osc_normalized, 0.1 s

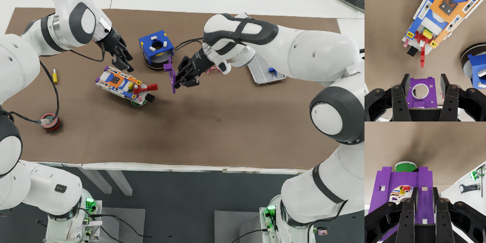R 420 31 142, -27 69 -68, -96 -26 11, 25. L 447 199 212, -2 -41 -91, 98 17 -10, 52. Camera -181 9 1031, 44 0 -90, 3 -100 2

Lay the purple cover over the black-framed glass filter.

[0.013, -0.011, -0.049, 0.012, 0.050, -0.007, 1.00, 0.025, -0.085, -0.021, -0.032, 0.016, 0.026, -0.17]
